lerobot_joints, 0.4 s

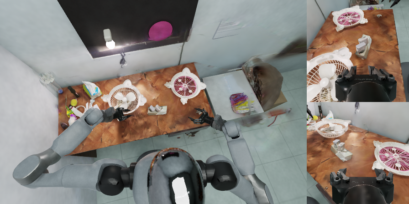R joints -99 46 46 118 20 -24 -46, 375 -234 148, 56 60 -57, 74 -67 2, 81. L joints 107 -1 -46 -118 -45 19 34, 384 211 181, 30 -58 -76, -94 -34 -11, 34. Camera 48 44 1239, 36 0 -93, -4 -100 -2
{"right_j1.pos": -98.8, "right_j2.pos": 45.7, "right_j3.pos": 46.2, "right_j4.pos": 118.5, "right_j5.pos": 19.6, "right_j6.pos": -23.9, "right_j7.pos": -45.9, "right_grip.pos": 79, "left_j1.pos": 107.1, "left_j2.pos": -0.6, "left_j3.pos": -46.3, "left_j4.pos": -118.4, "left_j5.pos": -44.6, "left_j6.pos": 19.4, "left_j7.pos": 34.5, "left_grip.pos": 34}

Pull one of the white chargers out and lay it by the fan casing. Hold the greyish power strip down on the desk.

{"right_j1.pos": -77.0, "right_j2.pos": 40.0, "right_j3.pos": 25.4, "right_j4.pos": 106.5, "right_j5.pos": 18.3, "right_j6.pos": -18.7, "right_j7.pos": -53.1, "right_grip.pos": 79, "left_j1.pos": 125.7, "left_j2.pos": 39.5, "left_j3.pos": -56.7, "left_j4.pos": -101.3, "left_j5.pos": -56.1, "left_j6.pos": 0.6, "left_j7.pos": 39.5, "left_grip.pos": 33}
